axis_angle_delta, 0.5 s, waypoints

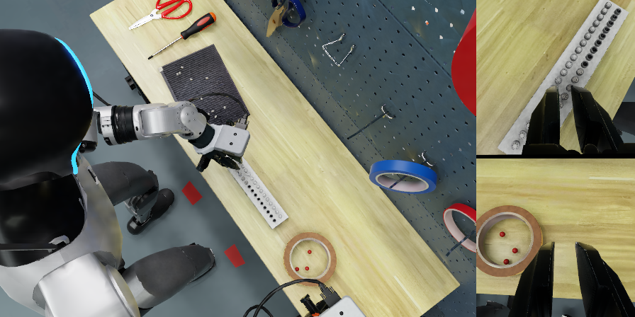R 264 -324 102, 70 7 -71, 10 -99 -1, 17. L 262 0 52, 34 -56 -76, -79 -60 8, 11. Camera 144 -193 873, 15 23 -96, 85 -53 0

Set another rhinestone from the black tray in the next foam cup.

right position: 0.0 0.0 0.0; rotation: 0.97 0.23 -0.10 0.1; gripper: 1.7
left position: 1.4 14.9 0.2; rotation: 0.36 0.53 0.77 48.5; gripper: 1.0
